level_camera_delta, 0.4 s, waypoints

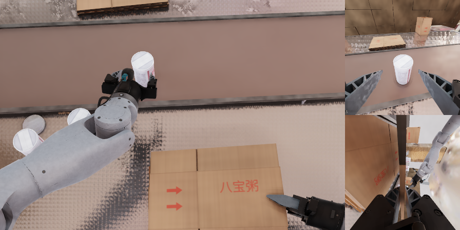R 238 806 142, -91 19 36, -21 -98 0, 5. L -103 802 479, 9 50 86, 99 1 -11, 82. Camera 941, 0 91 41, 100 0 0

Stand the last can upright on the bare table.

R500505500499501500495 L507523528500500500501
